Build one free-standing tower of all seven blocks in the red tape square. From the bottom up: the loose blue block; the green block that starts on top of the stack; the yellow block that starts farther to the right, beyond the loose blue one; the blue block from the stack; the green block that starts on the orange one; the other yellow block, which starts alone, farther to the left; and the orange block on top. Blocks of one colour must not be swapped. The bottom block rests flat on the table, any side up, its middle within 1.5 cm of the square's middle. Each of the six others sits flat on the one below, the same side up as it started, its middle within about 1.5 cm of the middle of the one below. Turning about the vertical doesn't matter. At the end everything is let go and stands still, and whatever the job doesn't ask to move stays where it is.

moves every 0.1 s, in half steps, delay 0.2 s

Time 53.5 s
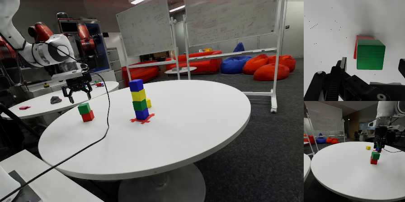C518 R391554445500600500402500481087e380415353

R499534510
R499520510
R501510511
R501508511
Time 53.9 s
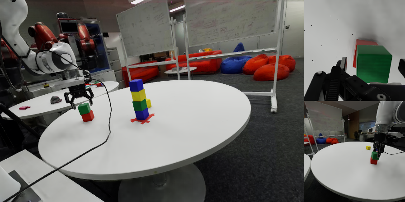C518 R391560445500600500402500481087e382417357

R501506511
R501506511500500500460
R501506511500500500460
R501508511499500502460
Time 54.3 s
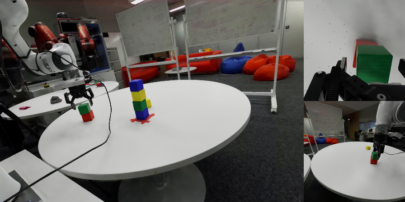C518 R391560445500600500402500481085e382418358

R500506508499500502460
R500506508499500502460
R501502504500500500460
R499486502500500500460
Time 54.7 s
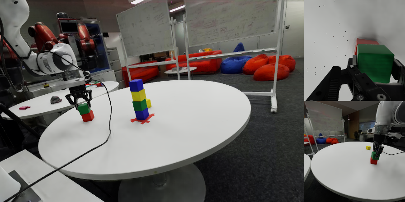C518 R391561446500600500402500481051e382418358

R501472498498500499460
R516444494498502499460
R533418486498506501490
R567392472498514501490
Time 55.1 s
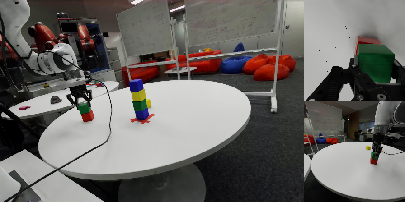C518 R391560448500600501402500481050e382418357

R593376461498522501490
R619372449499534502490
R631374442499542504490
R637382437499552504490
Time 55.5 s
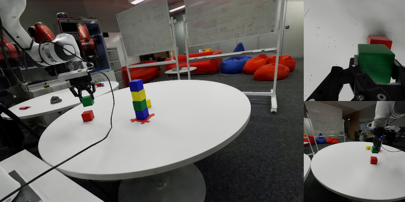C518 R404546446502600500400502492050e382415351

R638390439498560506490
R638398441498562506490
R637404445498562506490
R638412448498556506490
